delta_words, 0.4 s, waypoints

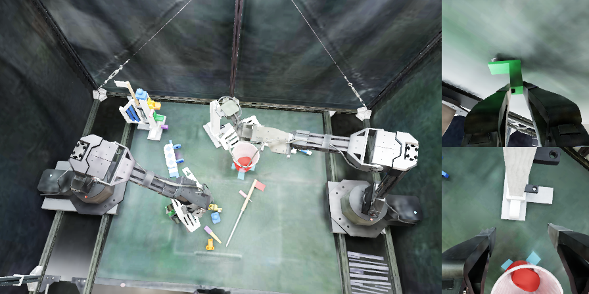R 41 843 442, -35 82 45, 79 -1 62, 60. L -171 952 166, -56 83 -2, 50 32 -81, 13. Camera 984, 1 91 42, 100 -1 0

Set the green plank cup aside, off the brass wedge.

R up 3 near 3 tipaway 0 L left 3 down 4 away 2 tipleft 1 close 13
